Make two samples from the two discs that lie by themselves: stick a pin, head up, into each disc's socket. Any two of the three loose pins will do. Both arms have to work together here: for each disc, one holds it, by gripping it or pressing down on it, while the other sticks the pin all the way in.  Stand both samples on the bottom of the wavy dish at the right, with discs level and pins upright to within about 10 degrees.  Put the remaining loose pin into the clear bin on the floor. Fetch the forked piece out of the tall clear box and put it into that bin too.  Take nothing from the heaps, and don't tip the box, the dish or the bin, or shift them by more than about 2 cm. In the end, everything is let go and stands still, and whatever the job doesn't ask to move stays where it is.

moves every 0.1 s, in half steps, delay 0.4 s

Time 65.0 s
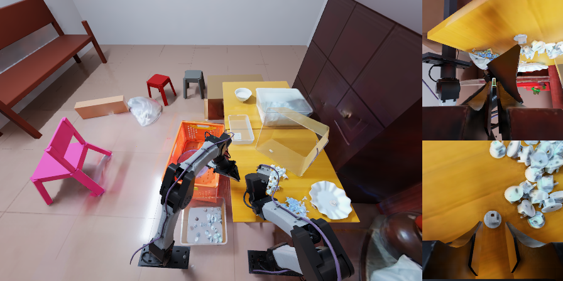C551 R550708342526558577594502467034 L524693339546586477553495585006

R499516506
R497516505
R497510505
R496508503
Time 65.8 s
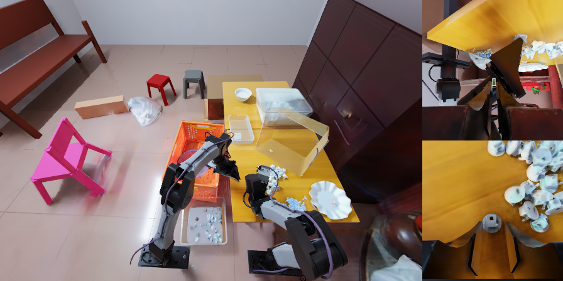C551 R551712344527558577594502466034 L524693339546586477553495585006

R496506501
R496504501
R496502501
hold
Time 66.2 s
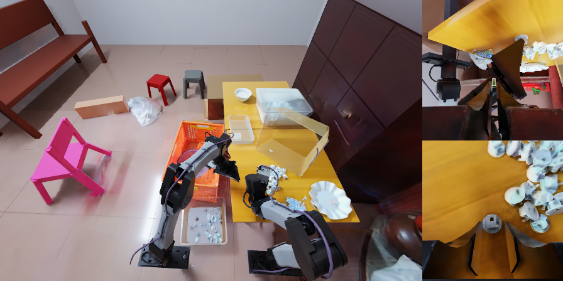C551 R551712344527557577594503465034 L524693339545586476553495585006

hold
hold
hold
R500500500500500498466
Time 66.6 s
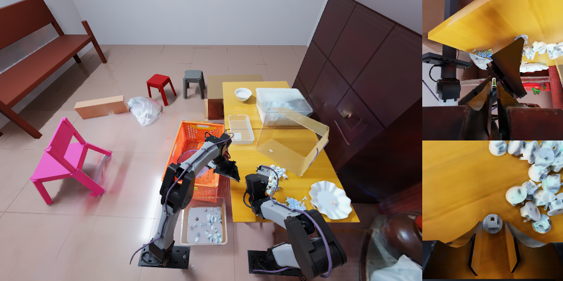C551 R551713344526558577594503467034 L524693339545586476553495585006

R500500500500500498466
R500500500500500500483
R503504495496500499485
R503504495498500498485
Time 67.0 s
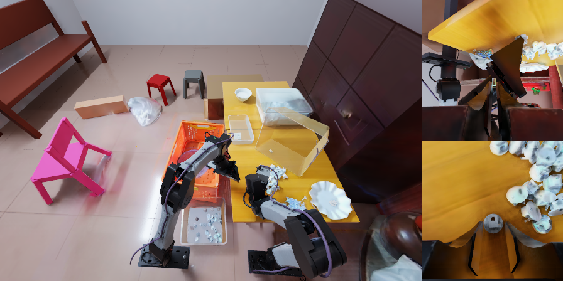C551 R550713344525558577594503467026 L524693339545586476553495585006

R503504495498500498485
R503504495
R503504495
R503502495
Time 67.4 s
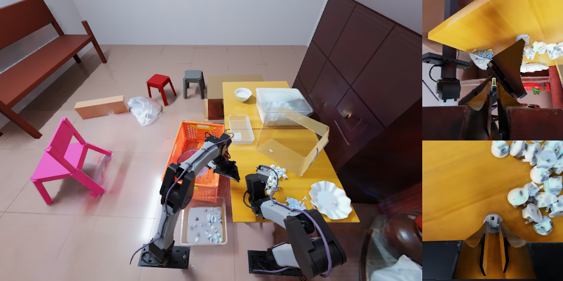C551 R550712345525557578594503467016 L524693339545586476553495585006

R501502496
R501502496
R501502496
R501502496
R501502496
R501502496
R501502496
R501502496
R501502496
R501502496
R501488496
R501472496
R495456497500492500490
R486444503504482501490
R474440511513462505490
R464444515518446511490
R457456511518434511490
R447464509520424510490
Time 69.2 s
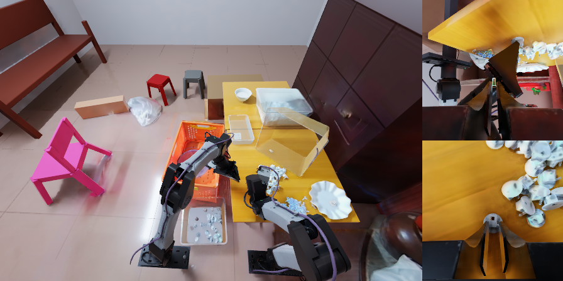C551 R551712341526561575595500468015 L524693339545586476553495585006

R436456517525418513490
R433448520529416514490
R431440522534414516490
R430440518536412515490
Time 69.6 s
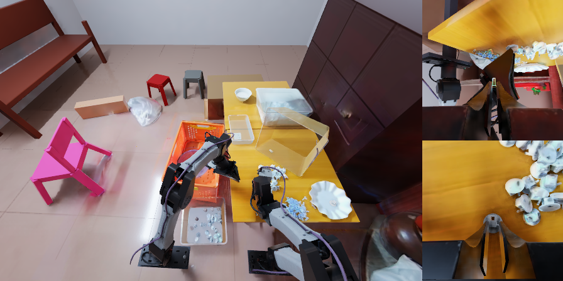C551 R550709337508563577599501489015 L524693339545586476553495585006

R431440514535412513490 L504504497
R431440510535410513490 L509508494
R432442506533410514490 L516516489
R435446503531410512490 L523520485
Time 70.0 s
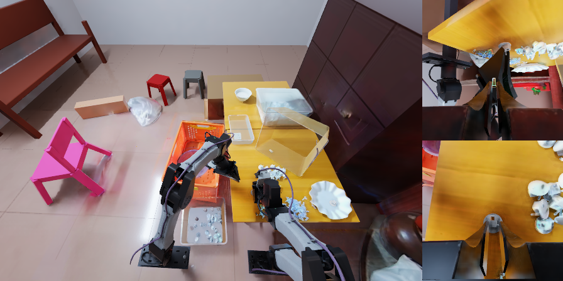C551 R545709334479562575597507522015 L524693339545586476553495585006

R443444510529422512490 L529522482
R451444512529434512490 L529520484
R464450513527454511490 L527514491
R475456515522470508490 L522506496
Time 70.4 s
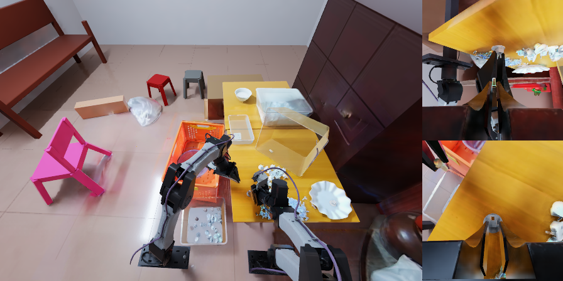C551 R539708330449557565582510556015 L525695337545586475553497584006

R482460520520482508490 L517498503505498497494
R485460526518488507490 L511494504
R488460529518490507490 L507492505
R490460529518490507490 L505492503
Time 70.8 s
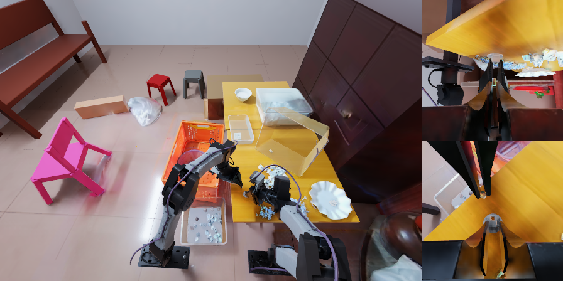C551 R535705328432552551564510576015 L528700334544586474554498584006

R491466524515492505490 L504492501
R493476518511496504490 L504492501
R497486513509498502490 L502492502
R500492510506500501490 L502492502
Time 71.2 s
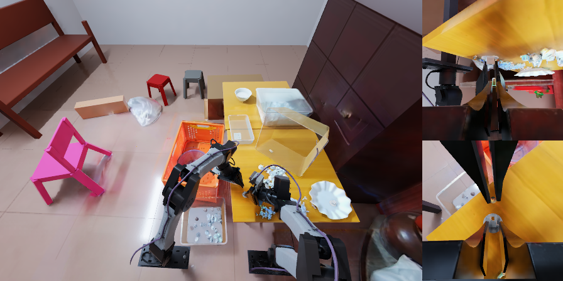C551 R534704328429550550561509579015 L529700334545586475554496584006

R502494508 L500492502
R501496504 L500492502
L500494502
L500496502
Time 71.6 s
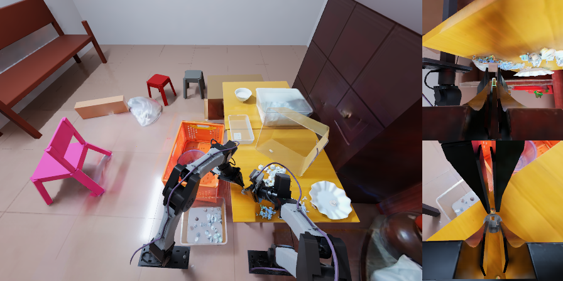C551 R533701330427546550559506581015 L529700334545586475554496584006

hold
hold
hold
L504502499
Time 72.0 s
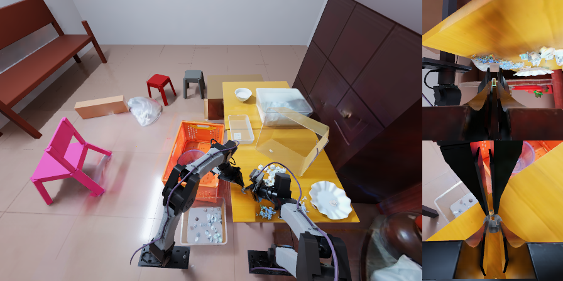C551 R533700331426545551559505581015 L529700334545586476553496584006

L505506497
L509508496
L509512494
L505512495
L501512496
L497512496
L497512496
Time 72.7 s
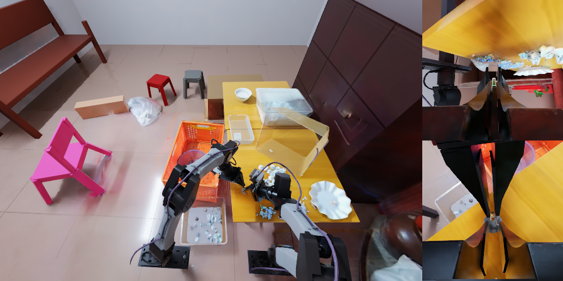C551 R533700331426545551559505581015 L531700334546586477554494584006

L497508496
L498504500
L498504500
L500504500
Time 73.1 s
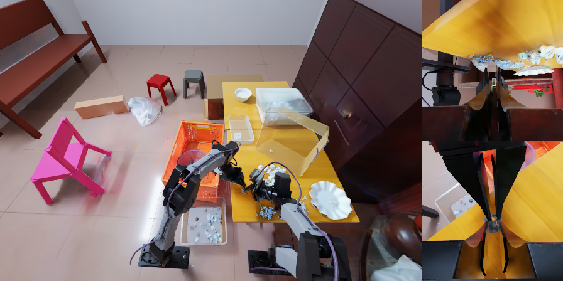C551 R533700331426545551559506581015 L531700333546586477554494584006

hold
hold
hold
hold
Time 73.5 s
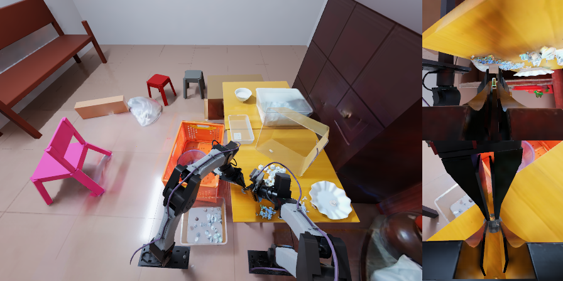C551 R533700331427545551559505581015 L531701333546586476553495584006

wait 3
L498506500
L498510502
L498510502
L498510502
L498510500
L498510500
L498510500
L498508500
L498508500
L498508498
L500508498
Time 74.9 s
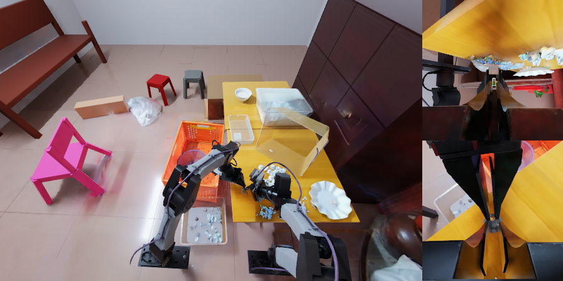C551 R533700331427545551559505580015 L531701333546586477553494584006

L500506498
hold
hold
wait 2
L500502500
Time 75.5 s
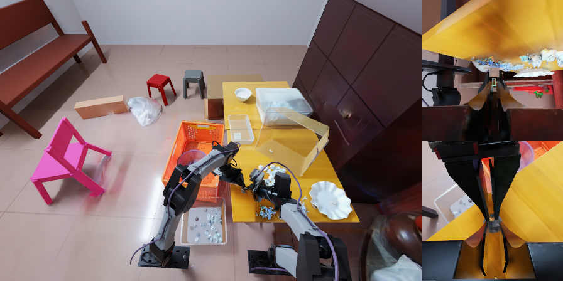C551 R533700331427545551559505580015 L531702333545586476553495584006

L498504500
L498508500
L498510500
L498506502
L500504502
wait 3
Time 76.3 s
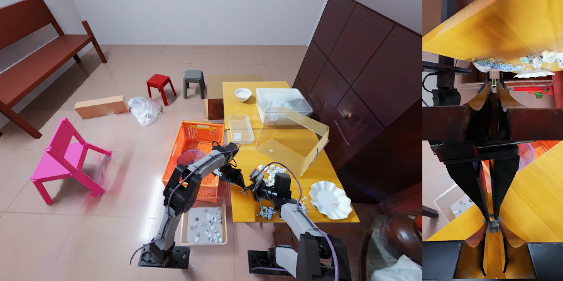C551 R533700331427546551559505580015 L531703333545586476553495584006

hold
L498502502
L498504502
L498506502
L498504500
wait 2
L498498498500500500514
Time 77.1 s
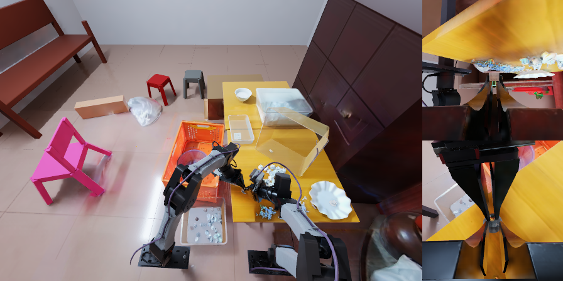C551 R533701331427546551559505580015 L531703333545586476553495584006

L500496498500500500506
L500494498
L500494498
L502486498
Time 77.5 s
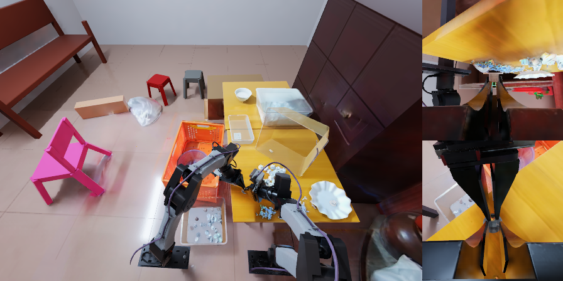C551 R533701331427546551559505580015 L531704333545586476554495584007

L502480498
L501476496
L503472495
L503472495
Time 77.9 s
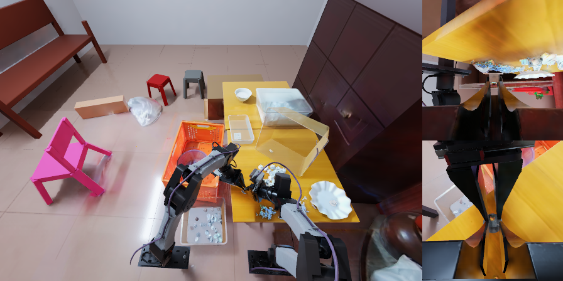C551 R533701331427546551559505580015 L531704333545586476554495584012

L501472496
L502472498
L501472496
L503472495
L503472495
L502476498
L500480498
L500486498
L500486500
L502486502
L503486504
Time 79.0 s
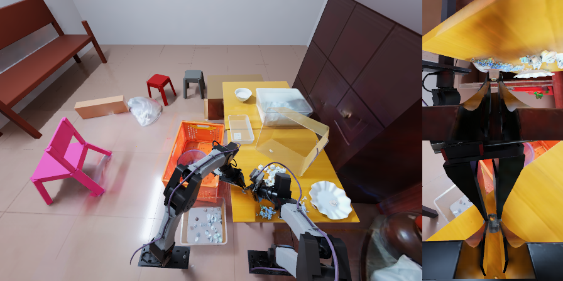C551 R533700331427546551559505580015 L531702333545586476554496584012

L503488504
L502492502
hold
hold
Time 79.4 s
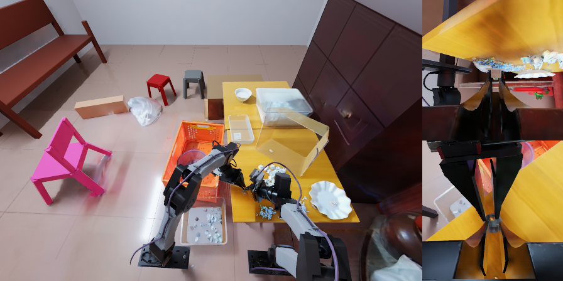C551 R533700331427545551559505580015 L531702333544586475554497584012

hold
hold
hold
hold
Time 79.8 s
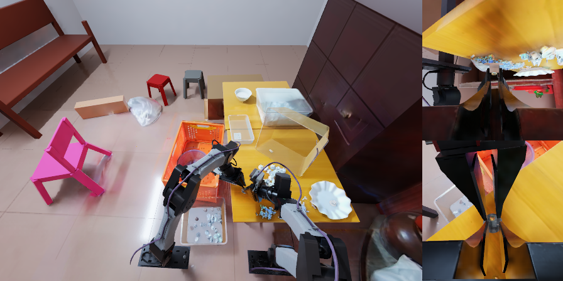C551 R533700331427545551559505580015 L531700333545586476554495584012

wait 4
L502506500500500500487
L502508500500500500487
L504512499
L504514499
L502520500
L500526502
L498528500
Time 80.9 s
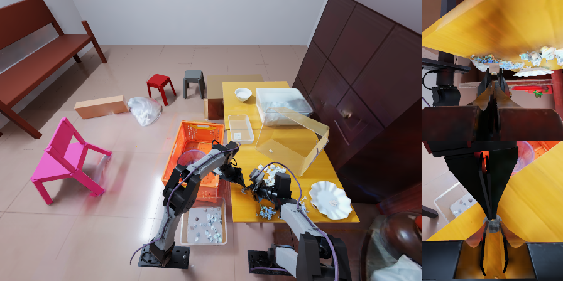C551 R533700331427545551559505580015 L531700333545586476553495585000

L500528502
L500524502
L501520504
L498520502
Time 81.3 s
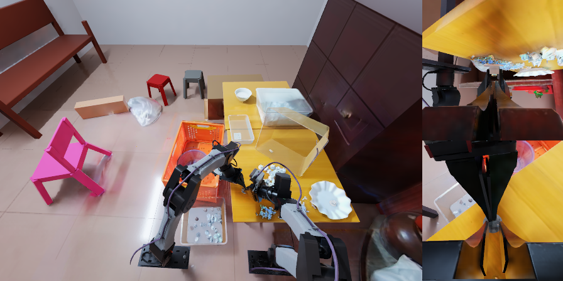C551 R533700331427545551559505580015 L531701333545586476553495585000

L498520500
L498520500
L498520500
L498516502
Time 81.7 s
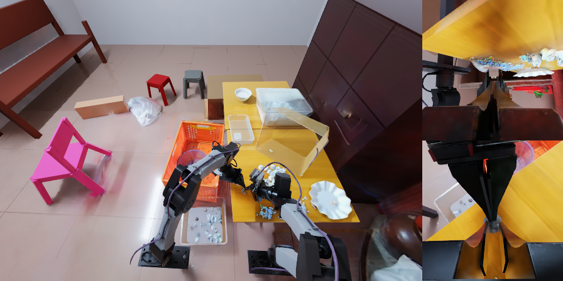C551 R533700331427545551559505580015 L531702333546586477553495584000

L500514502
L498512500
L498512500
L498512500
L500510500
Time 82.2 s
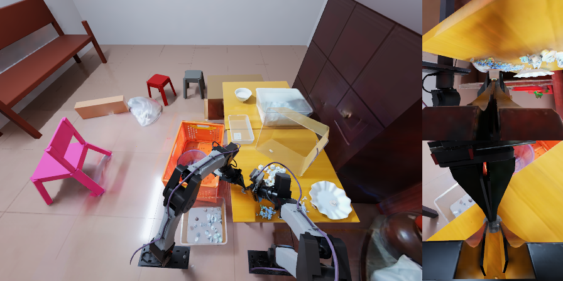C551 R533700331427545551559505580015 L531702333546586477553494584000

L500510498
L500508498
L500506500
L498506500
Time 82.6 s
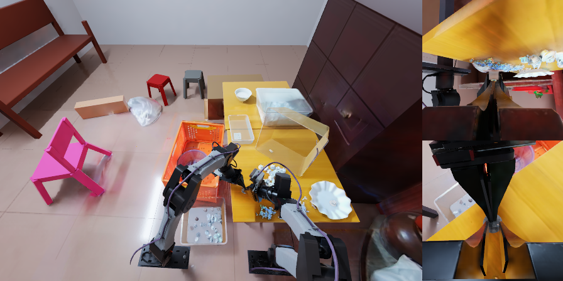C551 R533700331427545551559505580015 L531703333546586477553494584000

L498506500
L498504500
L500504500
hold
hold
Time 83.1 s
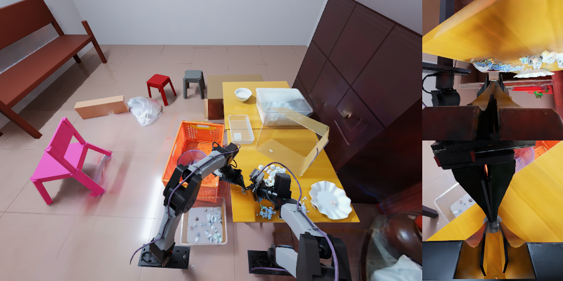C551 R533701331427546551559505580015 L532703333546586476553495584000

L498502502
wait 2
L496488503
L493474504
L483462506507506505500
L474450503512512510500
R529496500500512500490 L463454499524522518500
R556492497498526498490 L454460493531530524500
R600488492494548499490 L454466483537536529500
R624492479486562501490 L459462478541540530500
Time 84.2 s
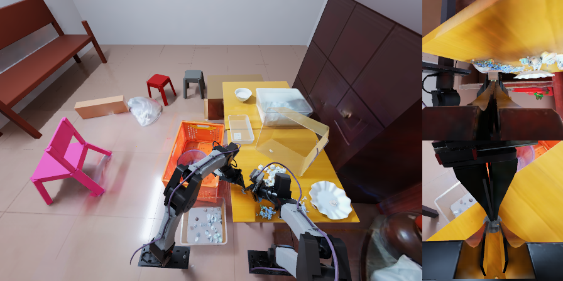C551 R533701331427546551559505580015 L531703333545586476553495584000

R638504468478572502490 L490458461546542525514
R641512463472576504490 L514454448549542523506
R643520463471578506490 L543456432553540520506
R648520466471580508490 L562468422553538520500
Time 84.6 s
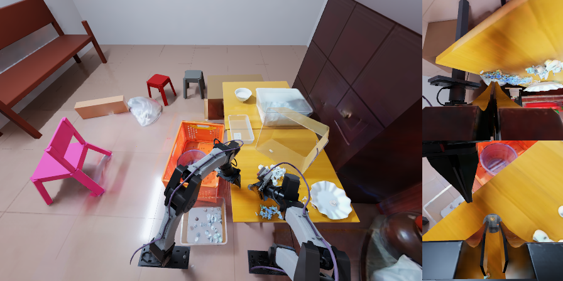C551 R543695333435542564570500571015 L525704335528594483564494576000

R652516473473580508490 L574480424555534517505
R655504481478580504490 L578484433556528515500
R661502488480582504490 L577490448556524515506
R667508487480584504490 L580496461556522515505
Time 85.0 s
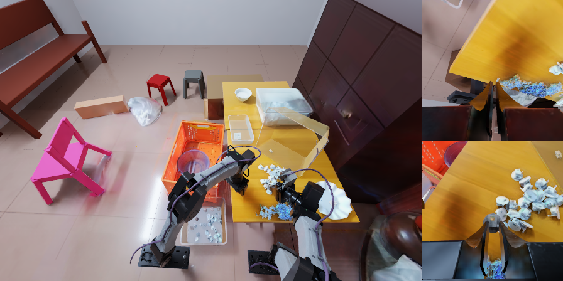C551 R563691332459543580589502545015 L528703327513599496579492561004

R673508489482586502490 L551516488540512514500
R680504492485588499490 L518530507526504515500
R682502494489590496490 L491524524513496512500
R686502493489592494490 L487512535507494507500
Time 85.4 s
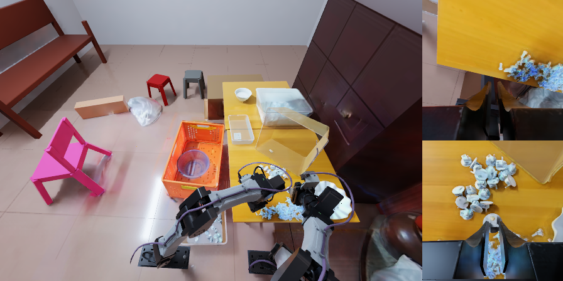C551 R588692329493549587600508504015 L544704309502598521593490535010

R671508490491588494490 L493492528506494501500
R659512488490586492490 L499482523505496497500
R619534484494564493490 L501478516505498497500
R591552484496546493490 L502478512505498497500
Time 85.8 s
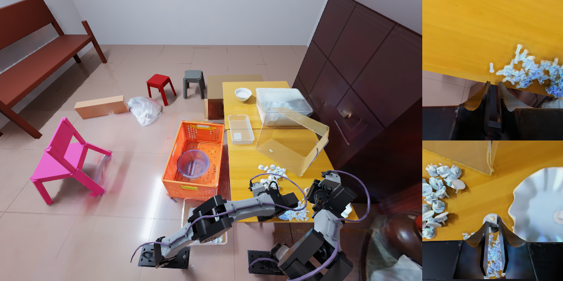C551 R609693329519555581595509471015 L549712306496595531596495528012

R560554484496530493490 L502478512505498497500
R542550483497522495490 L502478512505498497500
R527538482497518495490 L502480510
R521530481495516497490 L502482508
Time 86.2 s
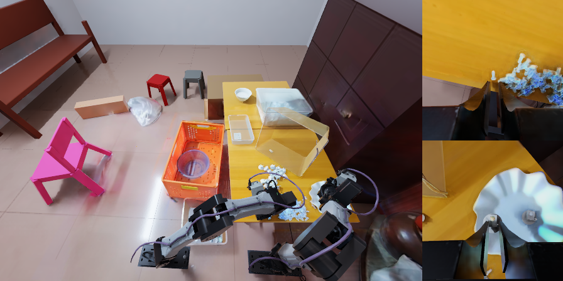C551 R629697331544559568581507441015 L547714308494595531596497529012

R518526480496516499490 L499486504
R518526480494516499490 L498488502
R516530478492516502490 L498490498
R514532477490516502490 L498490498
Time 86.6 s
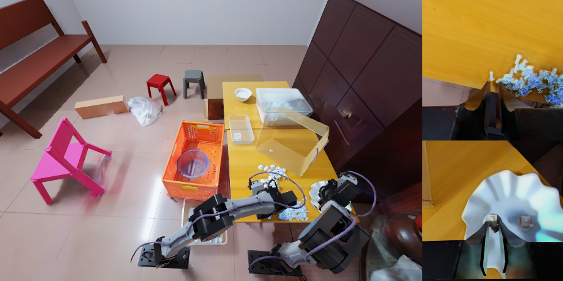C551 R634702331550556566577506436015 L548713309494594533596496529012

R510528478492512502490 L498490498
R507516482494510501490 L500490500
R506504491498506498490 L502490500
R506500499 L502490500
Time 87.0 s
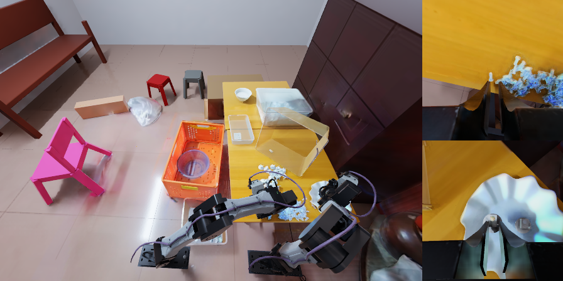C551 R635701331552555566576505436015 L548712310494594534595496530012

L502490500
L502492500
L502492500
L502494500
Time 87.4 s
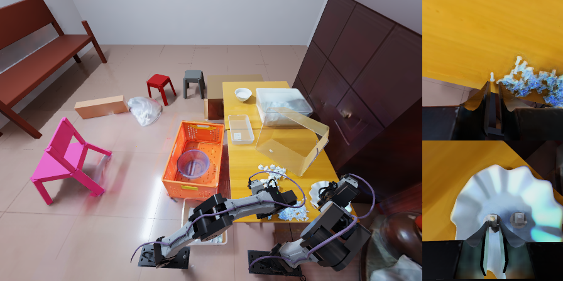C551 R636705328555558560572504431015 L547712309493594533595496530012

hold
hold
hold
hold
